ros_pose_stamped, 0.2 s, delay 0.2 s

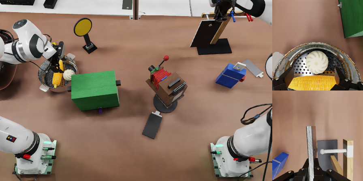R 633 -436 327, 0 1 -100, 100 7 0, 11. L 449 435 131, 1 -21 -98, -100 -1 0, 84. Camera -151 -7 1105, 42 0 -91, 2 -100 1
right_pose: {position: {x: 0.6334, y: -0.4358, z: 0.3273}, orientation: {x: -0.680, y: -0.733, z: -0.004, w: 0.003}}
right_gripper: {position: 0.0112}
left_pose: {position: {x: 0.4494, y: 0.4348, z: 0.1308}, orientation: {x: 0.708, y: -0.699, z: 0.075, w: 0.072}}
left_gripper: {position: 0.0837}

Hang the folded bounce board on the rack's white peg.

right_pose: {position: {x: 0.6392, y: -0.4364, z: 0.3243}, orientation: {x: -0.678, y: -0.735, z: 0.000, w: 0.000}}
right_gripper: {position: 0.0000}
left_pose: {position: {x: 0.4494, y: 0.4347, z: 0.1308}, orientation: {x: 0.708, y: -0.699, z: 0.076, w: 0.072}}
left_gripper: {position: 0.0839}
